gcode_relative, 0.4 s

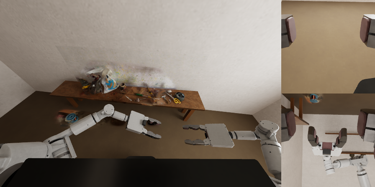R 338 -366 235, 15 90 -40, -99 17 1, 101. L 370 -156 238, -14 -91 -39, -99 15 -1, 102. Base. Camera 62 1 1017, 69 0 -73, 0 -100 0

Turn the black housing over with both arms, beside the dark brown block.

T1 G91 G1 X0.1 Y0.3 Z0.4 A0.1 B-0.1 C0.0 S101.0
M100 (base) 17.0 -9.6 0.0
